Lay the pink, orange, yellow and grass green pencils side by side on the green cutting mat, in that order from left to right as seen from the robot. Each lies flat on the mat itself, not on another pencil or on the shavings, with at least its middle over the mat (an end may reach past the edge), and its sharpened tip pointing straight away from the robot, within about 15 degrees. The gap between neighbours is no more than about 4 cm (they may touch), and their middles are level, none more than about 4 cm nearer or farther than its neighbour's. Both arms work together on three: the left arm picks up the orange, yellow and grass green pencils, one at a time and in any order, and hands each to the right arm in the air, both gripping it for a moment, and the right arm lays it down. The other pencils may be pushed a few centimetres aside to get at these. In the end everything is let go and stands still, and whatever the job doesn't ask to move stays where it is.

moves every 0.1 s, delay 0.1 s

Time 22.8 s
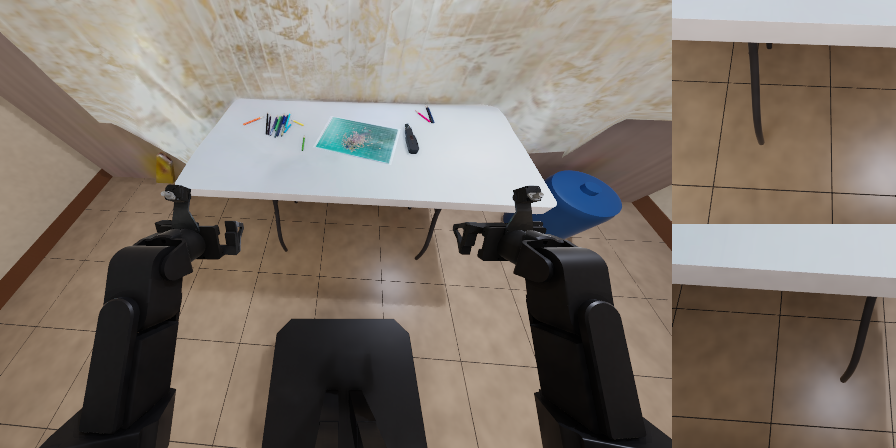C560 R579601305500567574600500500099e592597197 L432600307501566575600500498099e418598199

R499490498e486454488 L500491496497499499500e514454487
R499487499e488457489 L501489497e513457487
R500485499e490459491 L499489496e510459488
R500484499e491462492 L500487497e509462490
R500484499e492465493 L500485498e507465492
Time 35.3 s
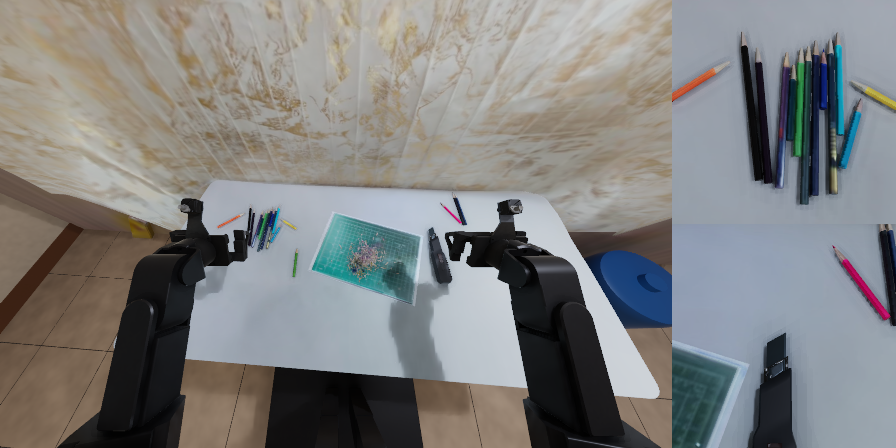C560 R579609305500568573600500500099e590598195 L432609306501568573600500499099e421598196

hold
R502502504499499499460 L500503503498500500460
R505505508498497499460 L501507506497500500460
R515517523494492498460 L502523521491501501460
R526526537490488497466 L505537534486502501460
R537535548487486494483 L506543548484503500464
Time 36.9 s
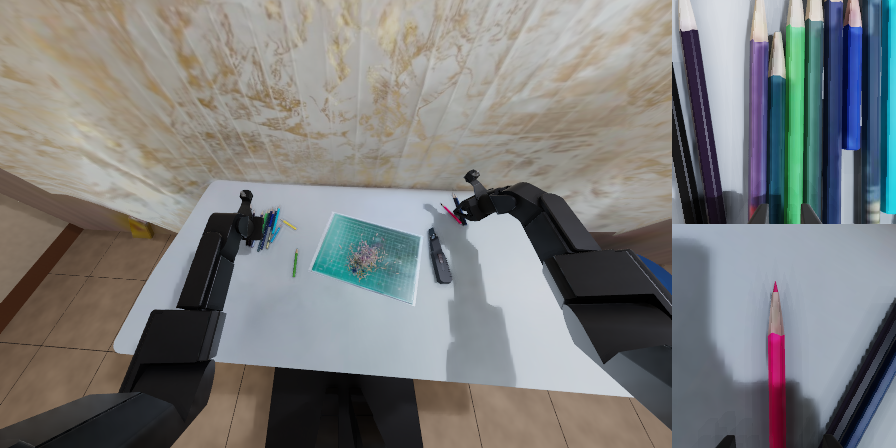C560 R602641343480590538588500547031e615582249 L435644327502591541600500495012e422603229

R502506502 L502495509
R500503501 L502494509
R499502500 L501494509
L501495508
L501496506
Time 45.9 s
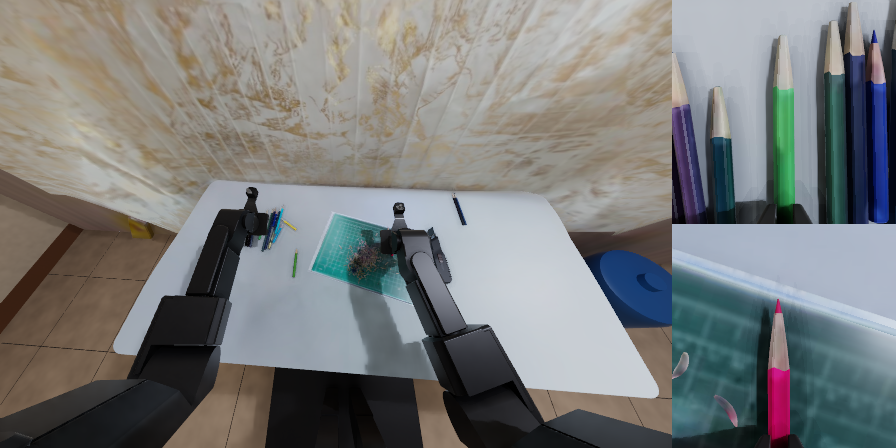C560 R542645317500590544600500500006e569608224 L436647332503591541600500493006e424603234

R500505498498500500511 L503469502501500499494
R500500498498500500509 L514464507503500492494
R500494498 L523466510504500485494
R499481501 L535472511504499479494
R499469503 L542473512504498474494
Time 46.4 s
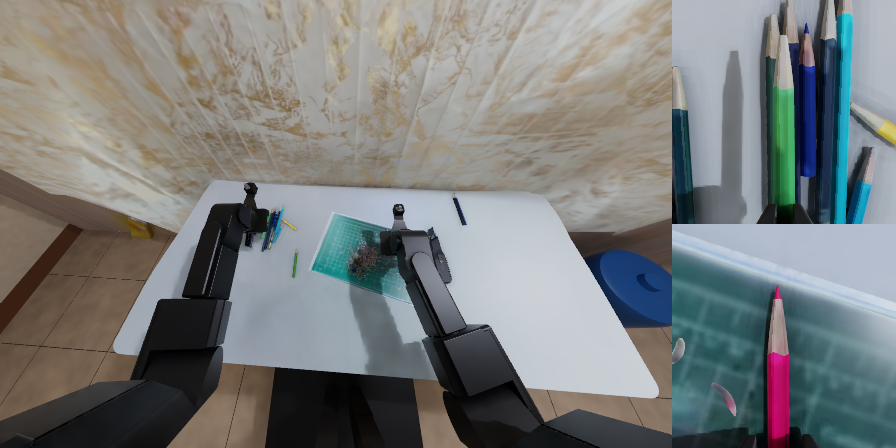C560 R542644315500592539600500500016e569608224 L448639331525589539597476494006e427604234

R495466511504500508500 L545473511503498473494
R491470515504500515500 L543473511502498473494e517503507
R490477517502501521500 L542473511503498473494e515502507
R487480519502502525500e502498511 L540476511503498475494
R487482521502502526500e501499511 L545476511502498472494
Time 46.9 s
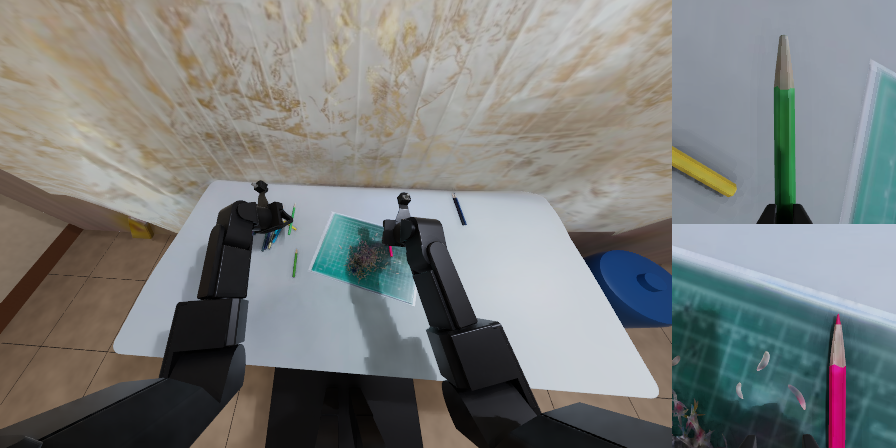C560 R535634320472587541595531500016e569608227 L469631331560570539577436496006e436606233

R487485520501501525500 L544480510500498472494
R491490519500502525520 L541481510500498473494e517501507
R486491518499502527520 L541480511501498473494e514500507
R483491517499502527513 L542483508500499476494
R482490518499501527500e495499513 L545482507500499473494
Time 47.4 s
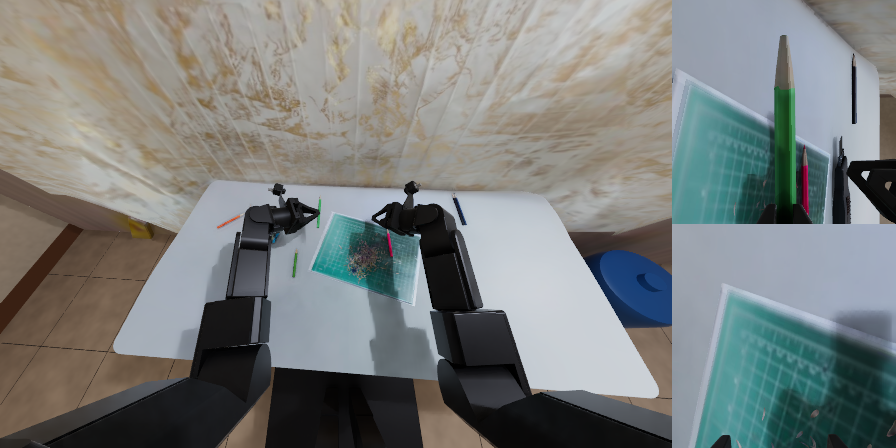C560 R527626329435563543570572501035e568608231 L490624332585534541537407500006e447608233

R483491518498501527500e497498514 L543482507500499474494e520499507
R485493518499500525500 L532487508499498479494e510498509
R487493518498501526500 L522493506500500488494
R483494517497501527500 L517492507500500490494
R481494515498500525500 L512490507501500493494
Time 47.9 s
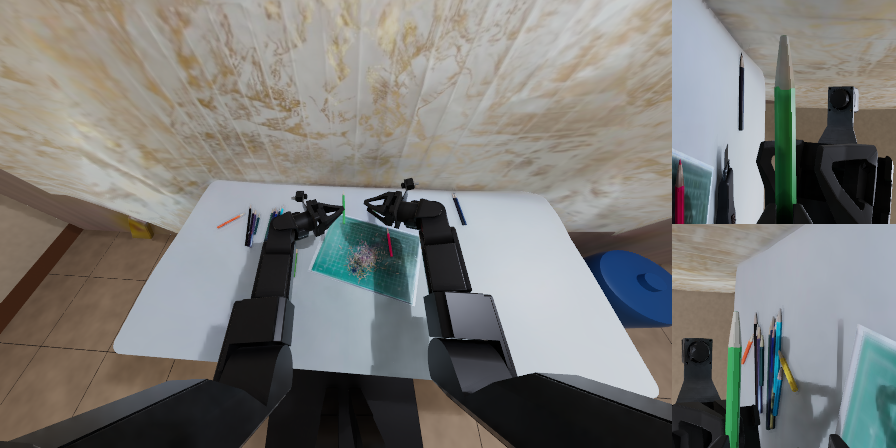C560 R518619338412520543523597502035e564607238 L507620332591503542503400503006e455608234

R483495514498500522500e494497516 L505490508502500497494e488498510
R484498510498501517500e499497513 L499490509e480498511
R484502506498499509500 L498495506502502503494
R485501502498499505500 L495493509
R484499502499499503500 L497490509
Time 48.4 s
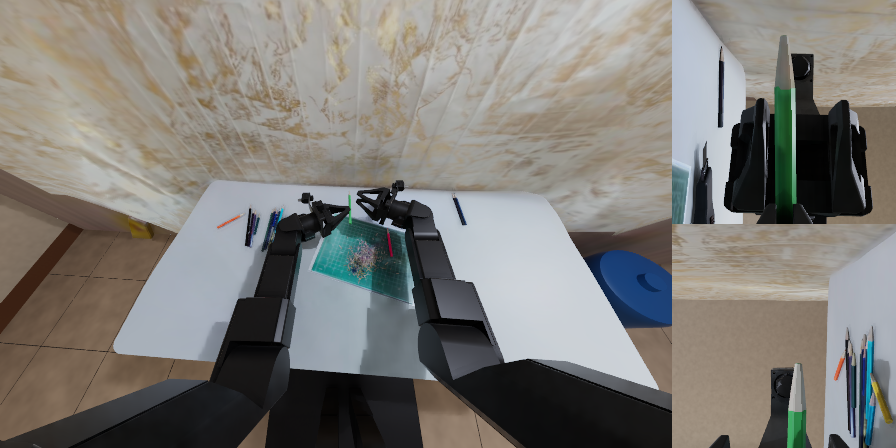C560 R514618341410502544502600499035e561607242 L509619332591501542500400502006e453608235

R482497501e500498505 L498491509e484497510
R483498501e504498505 L499494506e482497508
R490500499 L499501500501502503494
R498500500
hold
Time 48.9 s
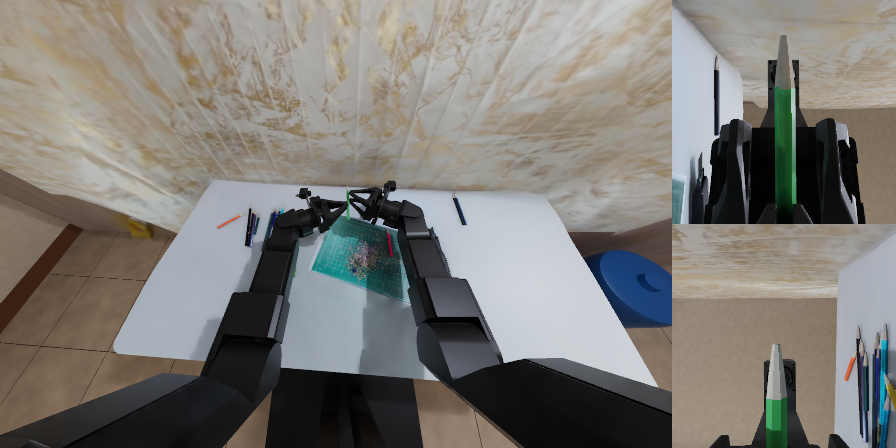C560 R508617341410500543500600499035e561607244 L507617334591501542500400500006e449608237

R498499501
R498498501
R498499501
R498498501
R499499500
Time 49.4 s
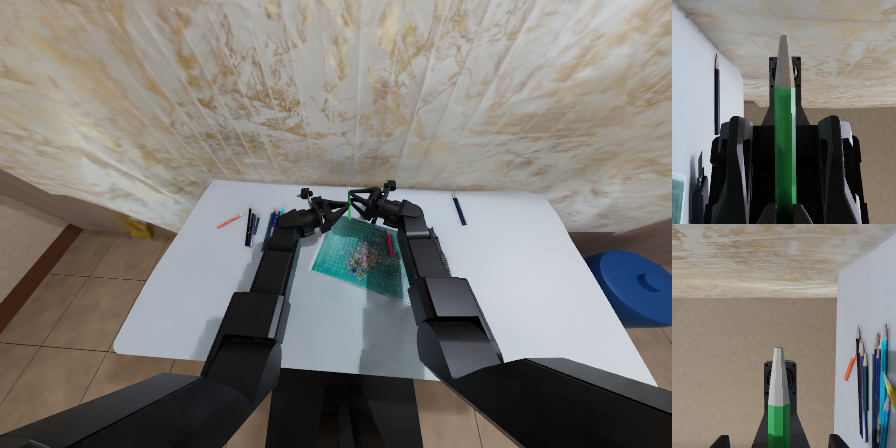C560 R508617342410500543500600500035e561606244 L508617334591501542500400500006e449608237

hold
hold
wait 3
R498499500
R497499500
R496498500
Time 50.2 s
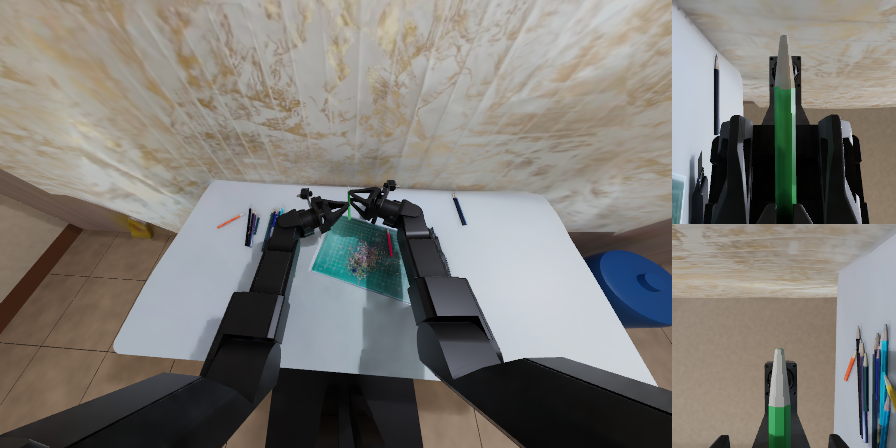C560 R508617342410500543500600500035e561606244 L508617334591501542500400500006e449608237

R496499500
R497498500e507498502
R497499500e507498502
hold
R502500501
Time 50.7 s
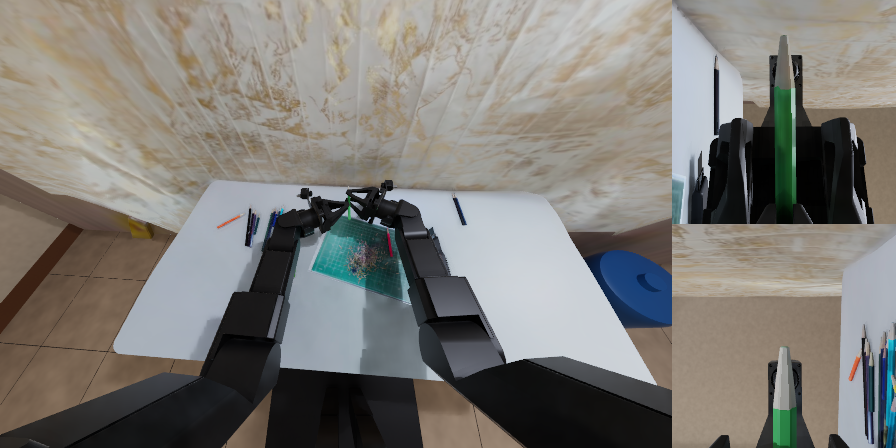C560 R506617342410500543499600500035e562606244 L508617334591501542500400500006e449608237

hold
hold
R501499500501500499465
R501499500501500499465
R501499500500500500478
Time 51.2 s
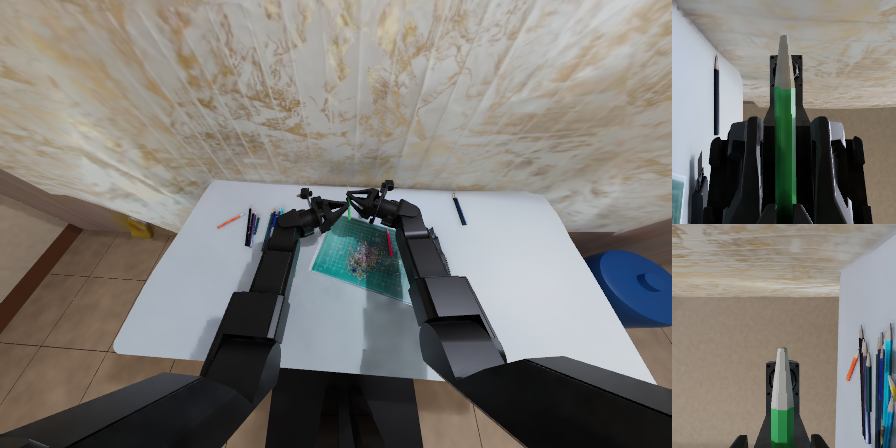C560 R507617342410500543500600500006e563606244 L508617334591500542500400500006e449608237

R501499500500500500495
R501499500500500500495
R501499500500500500495
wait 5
R500499500
hold
hold
R501499500 L498499500500500500530
R502499500 L497499499500500500530
R517501499500500496495 L479501499502501503524
R528502497500500492495 L462502499504503507505
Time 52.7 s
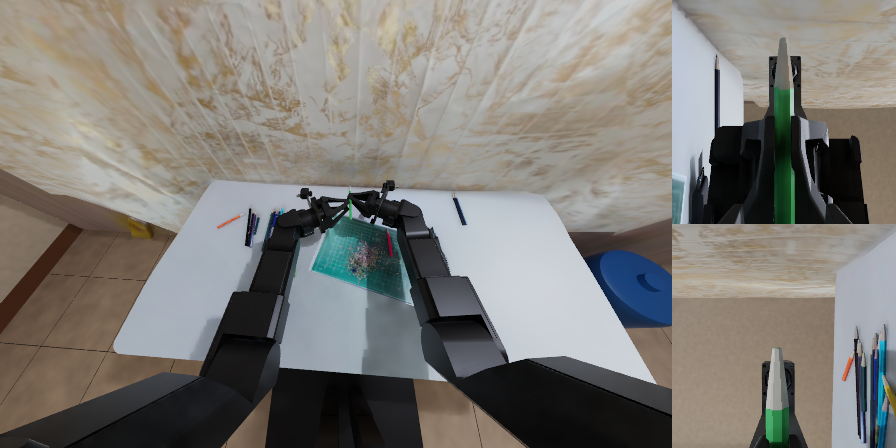C560 R509618342410502543502600499006e566606244 L507618333591502541502400500034e445607238

R535506493502500483495 L444506500508506514500e451490507
R531510488501500476495e534496487 L440506502511509519500e446486512
R526510485501500474495 L440507503512511523500
R523507484502498473495 L445510501511511523500
R522506485502498474495 L445513499510511523500
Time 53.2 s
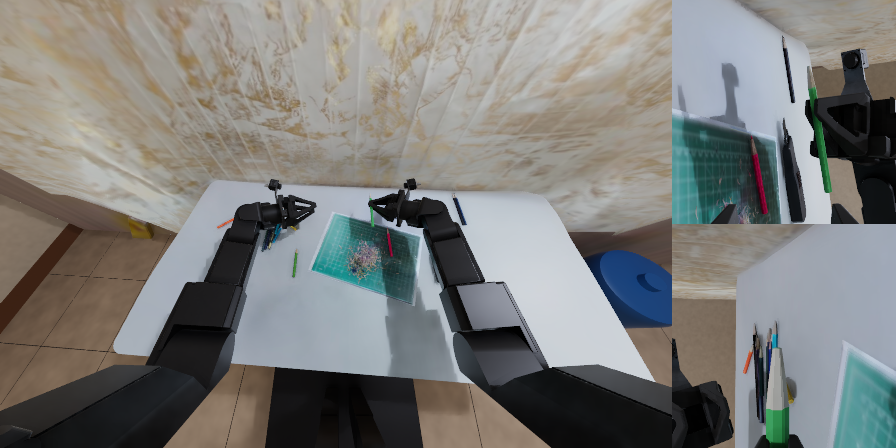C560 R528625337421543543547588498006e581603240 L475622333592528528535409477035e422600243

R522507485502498474495 L443514499510511524500
R523508485501499474495 L442513500510511523500
R522508485501499474495 L442513500510511523500e456468513
R521508485501498474495 L442514500510511523500e459466513
R521510484500498474495 L439515498510511525500
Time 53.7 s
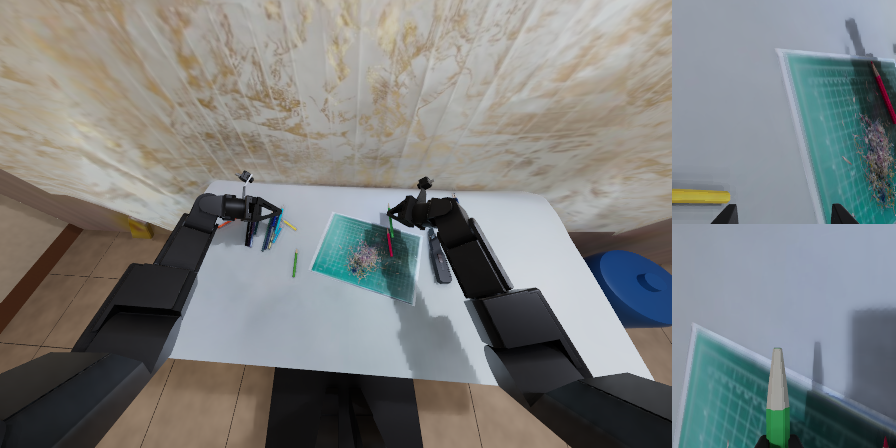C560 R542631333448573544581558498006e592600238 L450628332580557519558434452035e404589248

R521511484500498474495 L441513500510510523500
R521511483500498474495 L443512498509511522500
R519511484500498476495 L441512500509510522500
R517511485499498477495 L440511500510510522500
R513512487499498482495 L445509499509509520500
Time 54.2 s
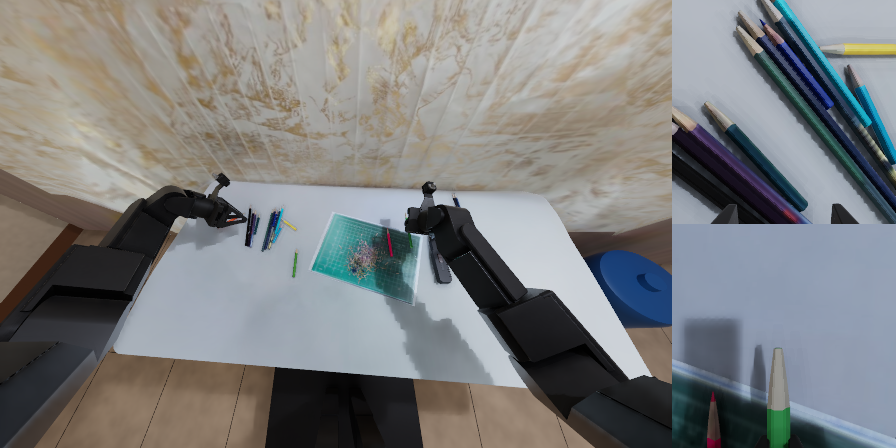C560 R556637327489589543599514498006e599597238 L420635332554582520566473429035e392576251

R508511490499498487495e499500497 L449507500509508519500
R505512493499499491495e496503496 L460506501508507515500
R499516493498500497495 L470504502506506511500
R497518493 L484507502503504507500
R496517494 L495509501501502503500
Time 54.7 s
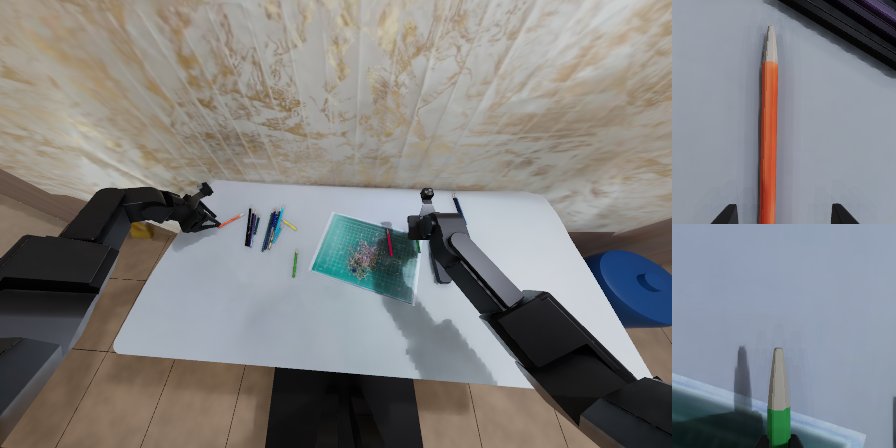C560 R561640325501590544600499499006e600596238 L401639333535590526561499421035e386570252

R494514495 L500511500
R493511495 L504511501
R493509495 L504507501
R492507495 L506505501
R492507495 L507503501
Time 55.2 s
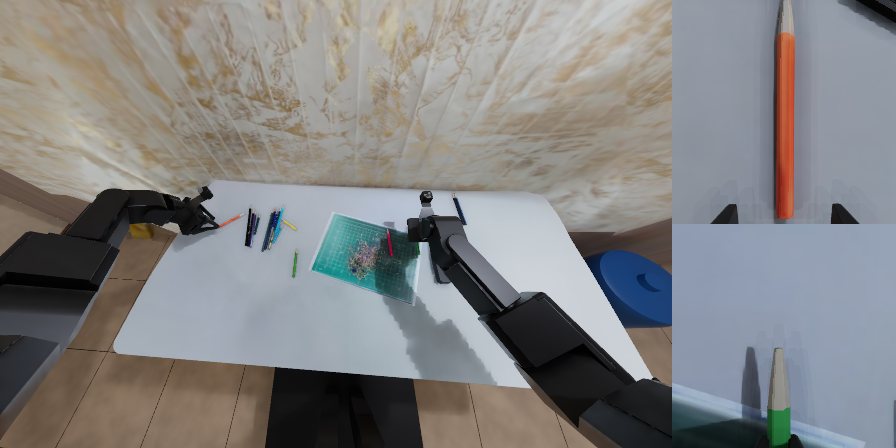C560 R561643325502590544600499499006e599596238 L400642333533591526561501420035e386569253

R492506495 L506503500
R493506495 L505502501
R495504496 L505502501
R498502498 L505501501
L502500500
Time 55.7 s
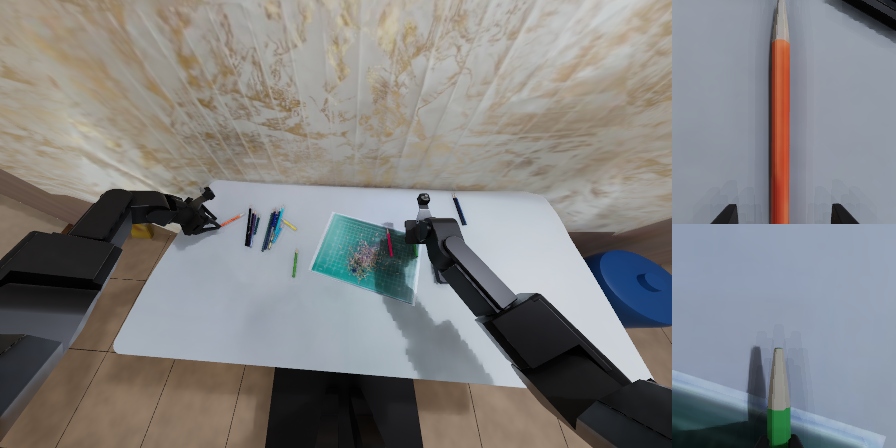C560 R560644324501591542600500499006e598597238 L401643333534590526560500420035e387569254

hold
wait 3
R500501500 L501501502
R500503500 L502503503
R500505500 L505506505
R500506500 L507509506
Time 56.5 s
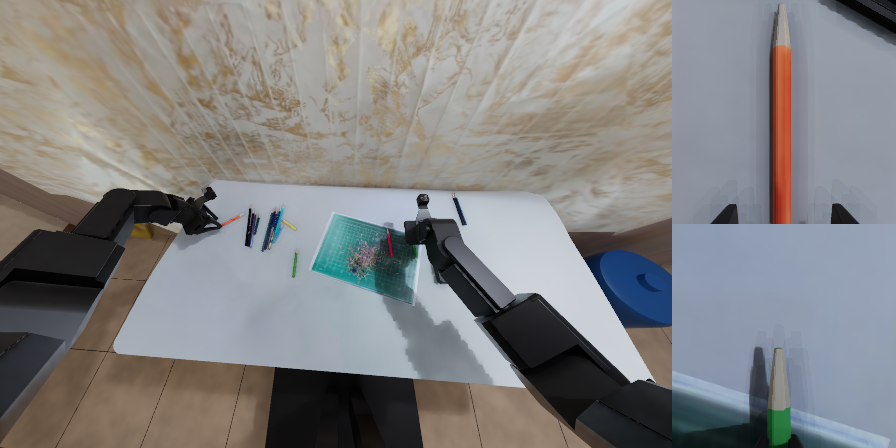C560 R560646324501590543600499499006e598597237 L402644334534591526560501420035e388570255

R500504499 L505509504
L503507502
L500507499
L500506500
R500499501500500500514 L501505500
